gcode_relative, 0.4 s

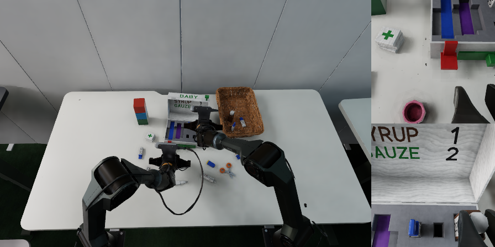R 483 -58 95, 72 -7 -69, -10 -100 0, 19. L 333 85 70, 74 -8 -67, -11 -99 0, 24. Camera -89 43 963, 55 -2 -84, -2 -100 1

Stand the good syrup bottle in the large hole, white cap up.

T1 G91 G1 X2.1 Y1.2 Z-3.2 A0.0 B0.0 C0.0 S4.8
T2 G91 G1 X0.0 Y0.0 Z0.0 A0.0 B0.0 C0.0 S23.8
